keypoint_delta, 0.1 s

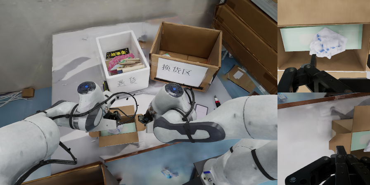R 38 845 361, -25 97 3, -96 -25 -11, 0. L -161 859 371, 9 100 2, -99 10 -9, 88. Camera 1032, 0 84 55, 100 0 0

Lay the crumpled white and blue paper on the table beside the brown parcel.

R505494499497499503506501504 L521505497479494495489507500
